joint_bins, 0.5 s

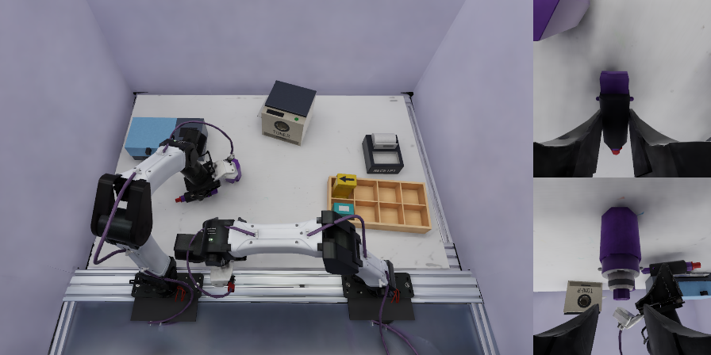R joints 86 125 111 -74 31 -95, 144 122 136, 49 2 -87, 0 100 2, 58. L joints -12 96 62 -49 12 57, 281 229 43, 4 -23 -97, -94 -33 3, 32. Camera -150 10 957, 47 1 -88, 0 -100 -1

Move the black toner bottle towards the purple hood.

128 128 128 128 128 128 173 128 129 126 132 128 129 0
